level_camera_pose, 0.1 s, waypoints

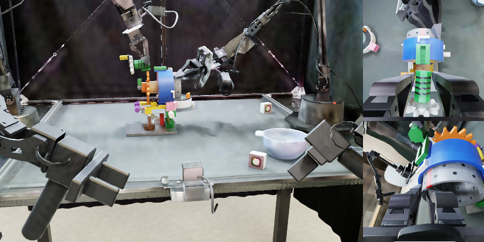R -7 194 1073, -76 24 -60, -16 83 53, 3. L -107 147 1081, 42 91 6, 15 -1 -99, 24. Camera 369, 0 30 95, 100 0 0
R498548518424524440484583553003 L473537520542591506515499401024

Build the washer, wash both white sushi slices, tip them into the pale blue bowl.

R498549518424524440485583553000 L474537521543590506515499401000
